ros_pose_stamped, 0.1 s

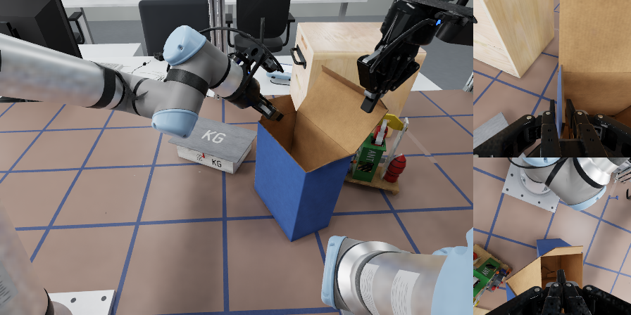R 255 -272 391, -6 20 -98, -36 91 20, 0. L 443 -147 261, 30 -67 -68, -92 -39 -3, 20. Camera -168 -14 644, 76 -4 -65, -5 -100 -1
right_pose: {position: {x: 0.2553, y: -0.2716, z: 0.3912}, orientation: {x: 0.183, y: -0.978, z: -0.102, w: 0.010}}
right_gripper: {position: 0.0000}
left_pose: {position: {x: 0.4425, y: -0.1466, z: 0.2612}, orientation: {x: 0.759, y: -0.512, z: 0.342, w: 0.211}}
left_gripper: {position: 0.0198}

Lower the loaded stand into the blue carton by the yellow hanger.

right_pose: {position: {x: 0.3069, y: -0.3509, z: 0.4214}, orientation: {x: 0.190, y: -0.977, z: -0.101, w: 0.010}}
right_gripper: {position: 0.0284}
left_pose: {position: {x: 0.4173, y: -0.0923, z: 0.3137}, orientation: {x: 0.759, y: -0.513, z: 0.340, w: 0.211}}
left_gripper: {position: 0.0203}
